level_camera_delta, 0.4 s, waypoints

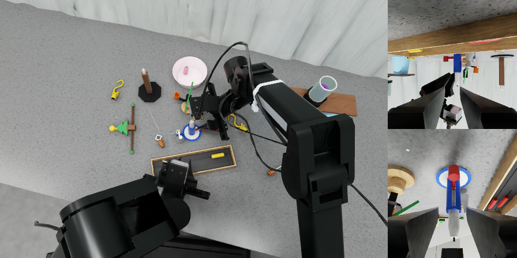R 27 670 282, -62 77 -13, 20 0 -98, 36. L -14 656 157, 26 35 90, -96 1 28, 24. Camera 743, 2 93 36, 100 -2 0

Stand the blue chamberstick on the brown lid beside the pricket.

R482523494499500500498 L501499501500499500499
